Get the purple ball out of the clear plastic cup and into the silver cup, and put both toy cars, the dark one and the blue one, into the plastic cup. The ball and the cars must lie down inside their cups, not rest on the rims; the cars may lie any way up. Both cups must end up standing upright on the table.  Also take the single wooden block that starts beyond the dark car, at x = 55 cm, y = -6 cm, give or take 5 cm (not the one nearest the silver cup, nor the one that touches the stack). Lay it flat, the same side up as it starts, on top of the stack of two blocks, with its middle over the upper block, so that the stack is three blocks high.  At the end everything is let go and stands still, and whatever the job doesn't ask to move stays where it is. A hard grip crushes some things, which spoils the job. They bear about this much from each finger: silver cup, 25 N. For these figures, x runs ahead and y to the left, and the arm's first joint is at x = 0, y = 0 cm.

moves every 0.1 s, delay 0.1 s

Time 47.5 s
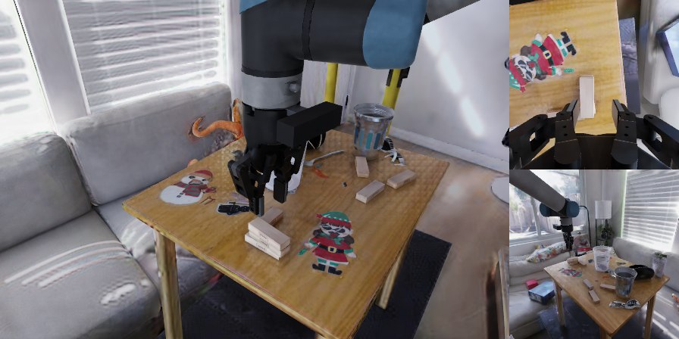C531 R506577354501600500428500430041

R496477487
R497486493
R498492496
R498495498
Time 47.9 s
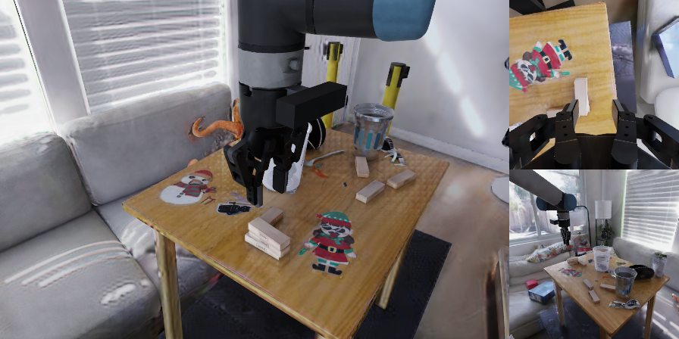C531 R505572351501600500428500430041

R499498500
hold
hold
R500502502
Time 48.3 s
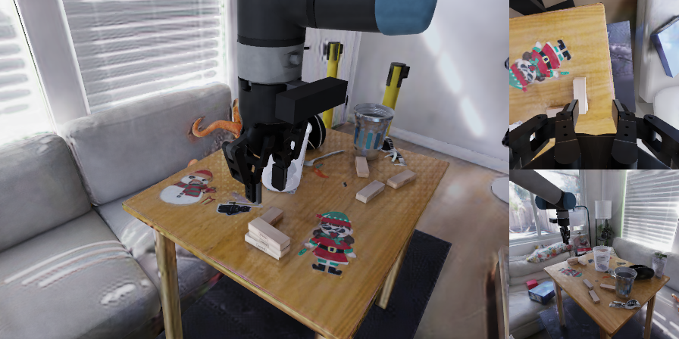C531 R504570351500600500428500430041

R500502502
R500502501
R500502501
R501502501
R501502500
R501502500
R501502500
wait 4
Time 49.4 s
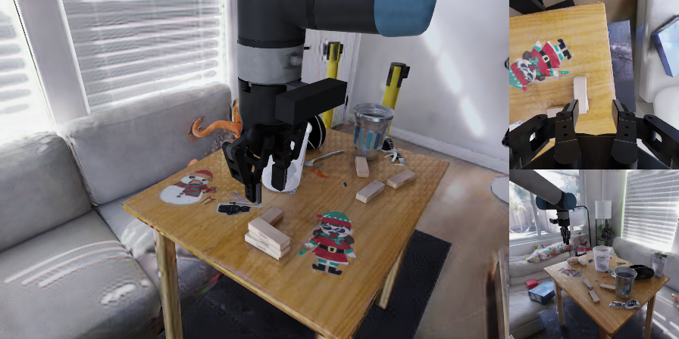C531 R505571351500600500428500430041

hold
hold
hold
hold
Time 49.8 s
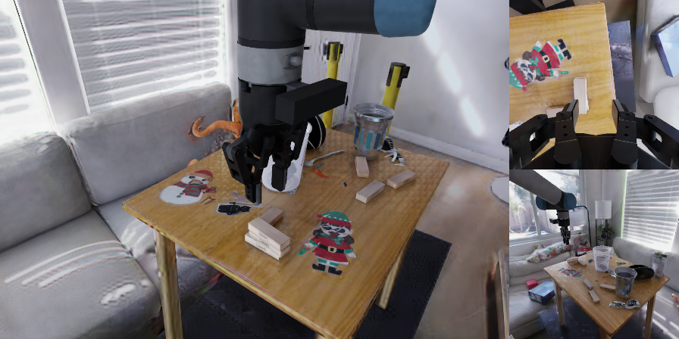C531 R505571351500600500428500430041

hold
hold
hold
hold
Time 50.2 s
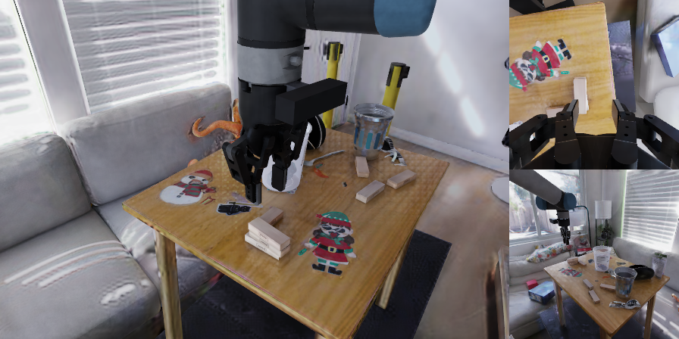C531 R505571351500600500428500430041

hold
hold
hold
hold
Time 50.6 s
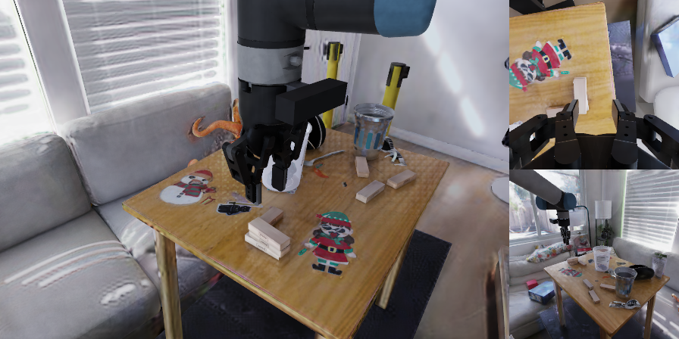C531 R505571351500600500428500430041

done
